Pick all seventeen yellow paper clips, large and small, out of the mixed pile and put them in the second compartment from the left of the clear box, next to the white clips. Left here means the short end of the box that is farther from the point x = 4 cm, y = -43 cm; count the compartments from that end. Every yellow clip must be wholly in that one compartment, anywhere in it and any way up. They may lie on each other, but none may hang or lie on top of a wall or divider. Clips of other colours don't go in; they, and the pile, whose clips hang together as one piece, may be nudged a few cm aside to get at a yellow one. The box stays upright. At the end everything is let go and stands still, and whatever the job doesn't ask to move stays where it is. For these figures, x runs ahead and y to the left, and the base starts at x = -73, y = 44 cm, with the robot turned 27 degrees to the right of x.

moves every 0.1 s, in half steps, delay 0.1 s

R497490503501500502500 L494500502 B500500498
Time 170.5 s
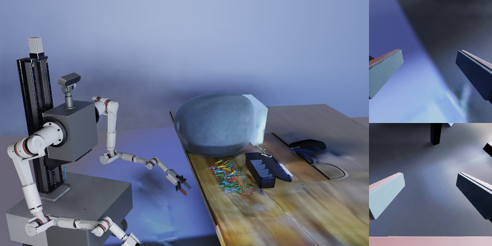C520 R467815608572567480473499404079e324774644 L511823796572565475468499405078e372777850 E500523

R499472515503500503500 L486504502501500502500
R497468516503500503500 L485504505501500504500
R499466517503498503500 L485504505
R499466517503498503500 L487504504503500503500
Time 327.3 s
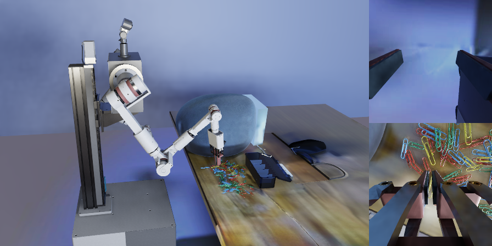C520 R546712683511598517556508418005e476693657 L460801852530595506519500402078e356687841 E500523

R499500492491506494500
R499500494492504497500
hold
hold
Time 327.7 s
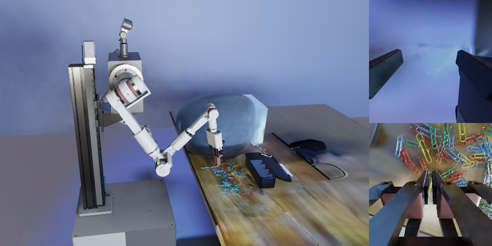C520 R546712682515598511554501416005e475693656 L460801852530595506519500402078e356687841 E500523

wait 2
R502502500500508498500
R502506502500516498500
R499506504500514500500
R501506504500512500500
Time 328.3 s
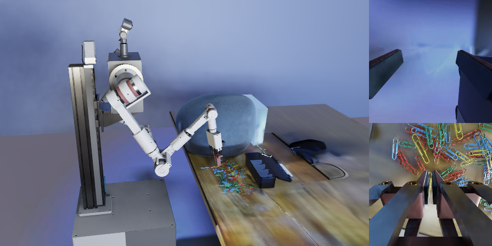C520 R547712681517598509548500412005e474694657 L460801852530595506519500402078e356687841 E500523

R503506505500514500500
R501504504500514500500
R500502502500506500500
hold
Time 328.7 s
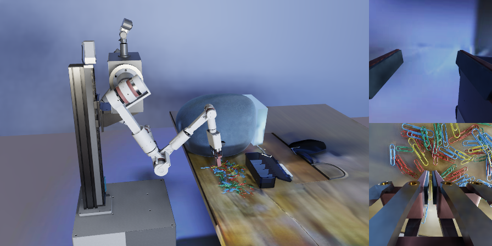C520 R547713682519598507538500408005e472694660 L460801852530595506519500402078e356687841 E500523

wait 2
R500500500
R500502500
R500502500500500500495
R500500500500500500495
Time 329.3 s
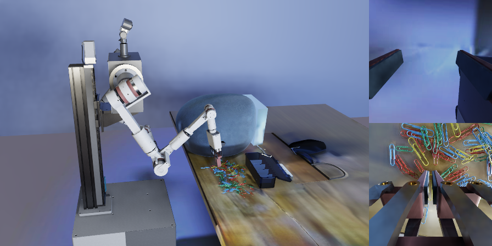C520 R547714682519598507538500408003e472694660 L460801852530595506519500402078e356687841 E500523

hold
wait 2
R500478500
R500456500
R504470501
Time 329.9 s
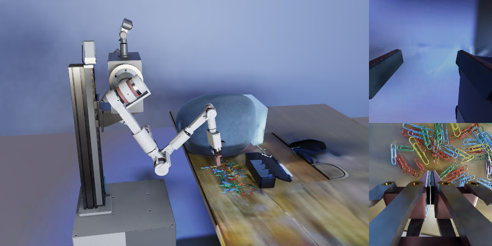C520 R547711682518598507538500407001e473693660 L460801852530595506519500402078e356687841 E500523

R504490501
hold
hold
R513498498500502500508
R523496496
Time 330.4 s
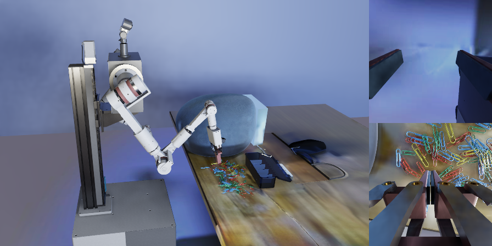C520 R548709682518598507538500407001e476692661 L460801852530595506519500402078e356687841 E500523

R527496495500504500500
R527496495
R527494495500504500500
R527494495
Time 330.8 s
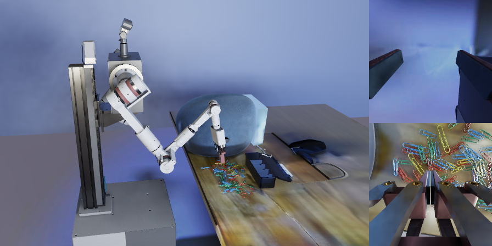C520 R552708682518598507537500407001e479691661 L460801852530595506519500402078e356687841 E500523

R527496495500504500500
R523496494
R521490496500502502500
R523486496500504502500
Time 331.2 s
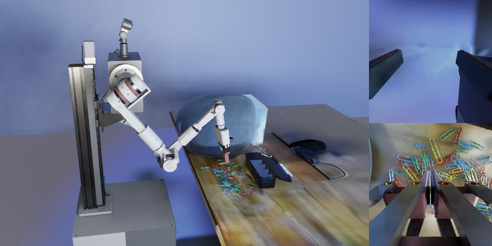C520 R558707681518598506534500406001e484688661 L460801852530595506519500402078e356687841 E500523

R525484495
R525486495500504500500
R525486495
R525484496500502500500
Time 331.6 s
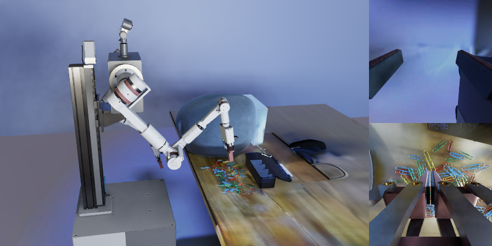C520 R563704680518598506531500405001e489685662 L460801852530595506519500402078e356687841 E500523

R525484496500504500500
R521488496
R548470491500508500500
R578448484500512500500
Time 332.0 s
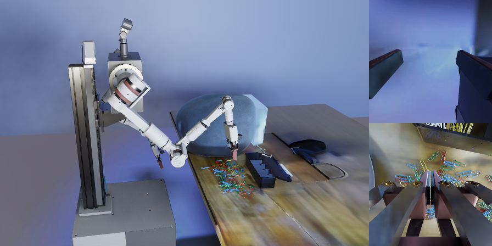C520 R569701678517598505528500404001e495681662 L460801852530595506519500402078e356687841 E500523

R588440484500512500500
R590438484500514500500
R550462491500508500500
R513488498
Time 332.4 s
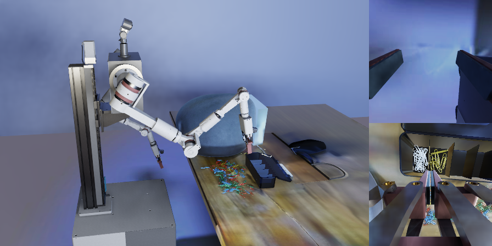C520 R586690675518598503519500402001e508670662 L460801852530595506518500402078e356687841 E500523

hold
hold
R511504498
R521510496500504500500
R521514494500506500500
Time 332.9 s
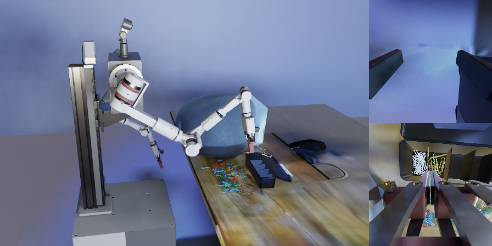C520 R588690675517598503519500402001e510668662 L460801852530595506519500402078e356687841 E500523

R521514494500506500500
R523514494500506502500
R523512496
R523512496500504500500
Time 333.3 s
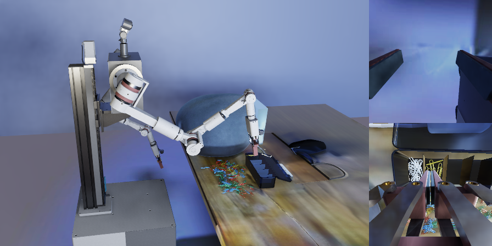C520 R593694674517599502514499401001e511667662 L460801852530595506519500402078e356687841 E500523

R513506496
R504512499
R506524499
R504528499500502502500
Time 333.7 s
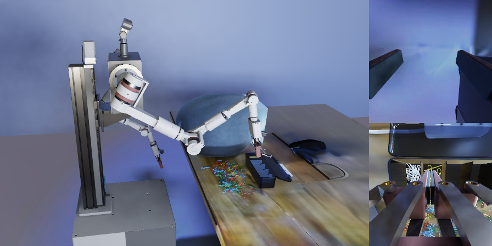C520 R597696673518598502513499401001e512666662 L460801852530595506519500402078e356687841 E500523

R504526499
R504526499
R504526499500502500500
R502518498
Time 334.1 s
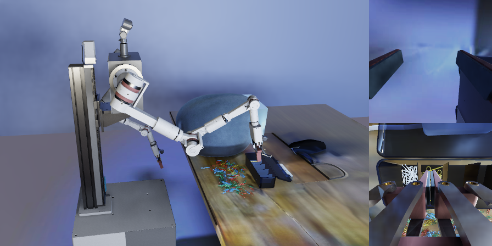C520 R598702673517599501512499401001e511667662 L460801852530595506519500402078e356687841 E500523

R500518498
R500524500
R500522500
R500510500502500500514
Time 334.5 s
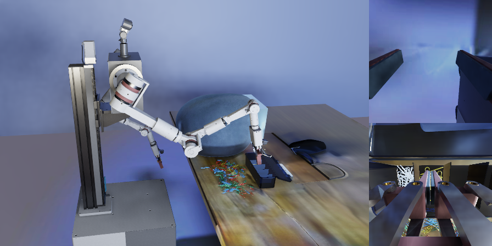C520 R598707672517599501511499401001e509669661 L460801852530595506519500402078e356687841 E500523

R500500500502500500514
R500452500
R498404500500500500495
R491432502500500498495
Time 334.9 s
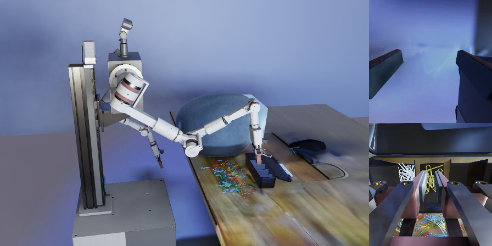C520 R597702673516599502511500401013e510668661 L460801852530595506519500402078e356687841 E500523

R481480503500498498500
R473498503
R473496503502498500500
R475496505
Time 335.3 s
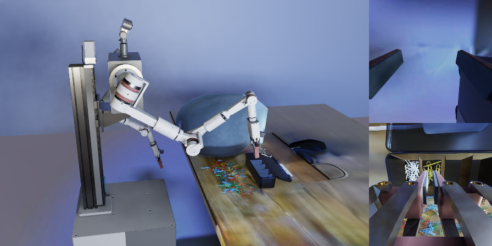C520 R593695672517599502511500401008e511667662 L460801852530595506519500402078e356687841 E500523

R475498504502496500500
R473498505
R477496502
R479498502500498500500
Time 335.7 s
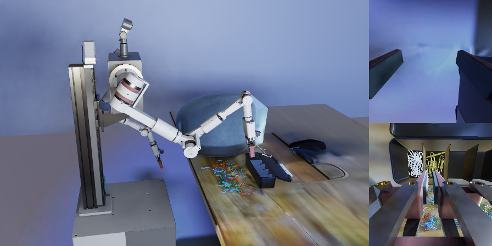C520 R588695673516599504513502401008e508670662 L460801852530595506519500402078e356687841 E500523

R475502504502496500500
R473502505
R473502503502498500500
R473502503
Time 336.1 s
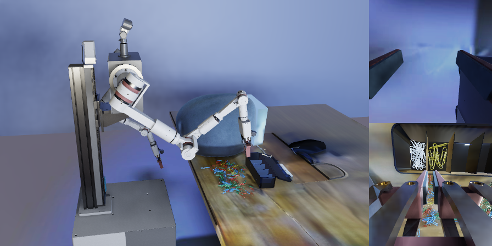C520 R583695674516599505515502401008e506672662 L460801852530595506519500402078e356687841 E500523

R473502503500496500500
R473502505
R477502504502498500500
R477504504
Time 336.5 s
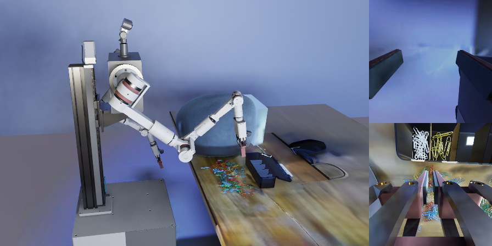C520 R577695675516599506517503402008e502676662 L460801852530595506519500402078e356687841 E500523

R475506504502498500500
R473508505502496500500
R473508503
R473508503502498500500
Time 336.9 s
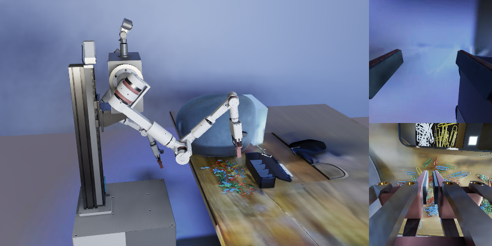C520 R571697676516598508519505402008e498679662 L460801852530595506519500402078e356687841 E500523

R473508503
R475508504500496500500
R477506504
R475506504502498500500
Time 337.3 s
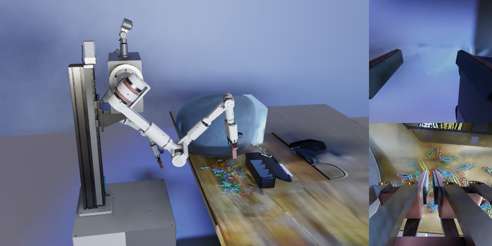C520 R566698676515598509521506402008e494682662 L460801852530595506519500402078e356687841 E500523

R473506503
R473508503502498500500
R475508505502496498500
R475508504
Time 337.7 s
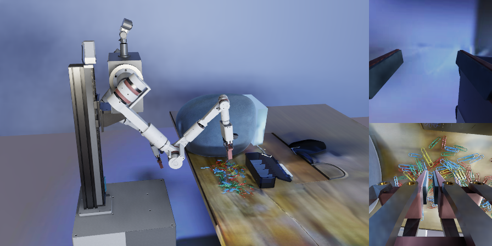C520 R560700677515598510523507403008e490684662 L460801852530595506519500402078e356687841 E500523

R473508503502498500500
R473508503
R475506502502496500500
R475506504
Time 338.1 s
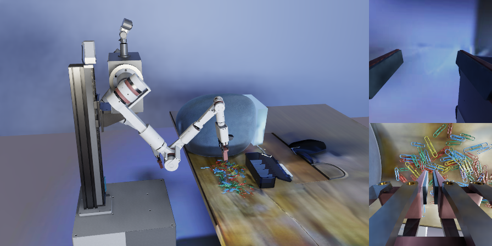C520 R555701678515598512524508403008e486687662 L460801852530595506519500402078e356687841 E500523

R475508504
R473508503502498500500
R473508503502496500500
R473508503
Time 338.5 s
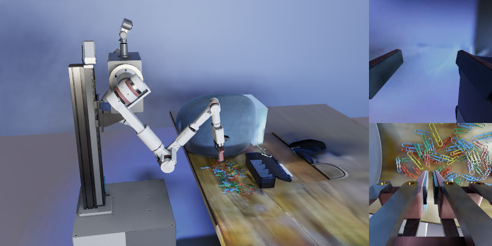C520 R549703679515598513527509404008e481690662 L460801852530595506519500402078e356687841 E500523

R473506503502496500500
R473506503
R481506503
R481506503502496500500
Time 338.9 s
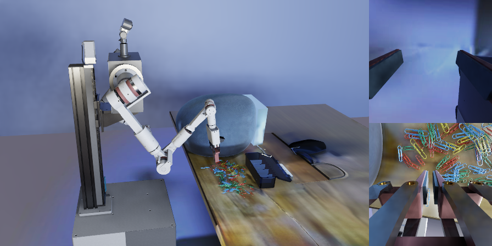C520 R543705679514598515529510405008e476692661 L460801852530595506519500402078e356687841 E500523

R477506504
R477506504502496500500
R479506502e488506488
R482506501502498500500e488506486
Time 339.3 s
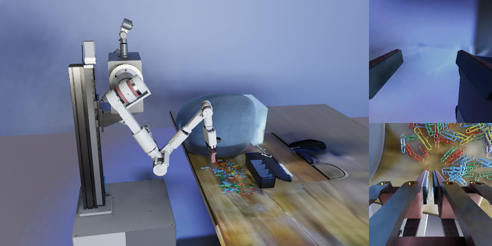C520 R539706680514598517532512406008e473693661 L460801852530595506519500402078e356687841 E500523

R486504499
R486504501502496502500
R487502502
R489502502502496500500
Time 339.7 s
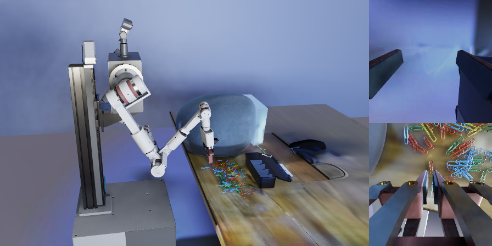C520 R535707681512597518534513407008e470694659 L460801852530595506519500402078e356687841 E500523

R489502502
R490502500502498500500
R490502500
R494502501500498500500
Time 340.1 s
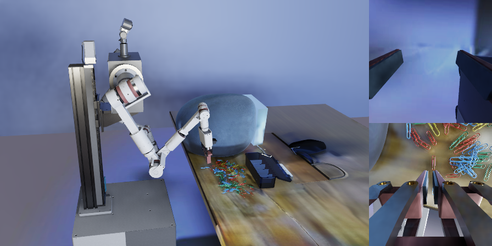C520 R533708681512597520536515408008e468695659 L460801852530595506519500402078e356687841 E500523

R496502501502496500500e497502485
R494502501502496500500e495504483
R492504499502496500500
R494504499502496500500
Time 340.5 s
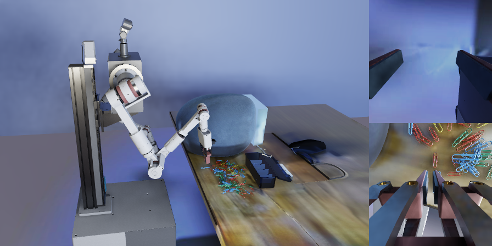C520 R532708681511597522539516409008e467696657 L460801852530595506519500402078e356687841 E500523

R494504501502496500500
R496504501
R498506500500498500500
R498508500
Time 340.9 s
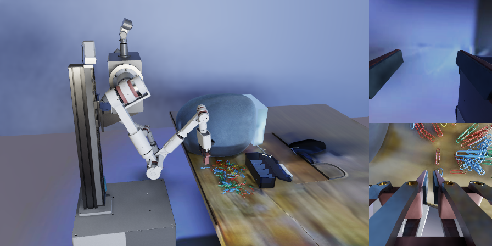C520 R530709682510597523541517410008e466696656 L460801852530595506519500402078e356687841 E500523

R498508500498496500500
R498506500
hold
Re502500490
